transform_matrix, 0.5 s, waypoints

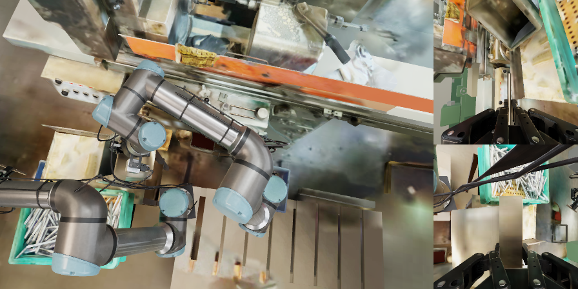R 196 360 333, 11 48 -87, 21 85 49, 43. L 191 795 277, 75 -41 -52, -49 19 -85, 9. Camera -51 117 1288, 24 -10 -97, -13 -99 7
right matrix: -0.973 0.206 0.107 0.196 0.233 0.847 0.477 0.360 0.007 0.489 -0.872 0.333; gripper: 0.043
left matrix: -0.450 -0.492 0.745 0.191 -0.891 0.190 -0.413 0.795 0.062 -0.850 -0.524 0.277; gripper: 0.009

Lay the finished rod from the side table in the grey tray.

right matrix: -0.973 0.099 0.210 0.195 0.232 0.398 0.888 0.360 0.005 0.912 -0.410 0.233; gripper: 0.002
left matrix: -0.450 -0.492 0.745 0.191 -0.891 0.190 -0.413 0.795 0.062 -0.850 -0.524 0.278; gripper: 0.000
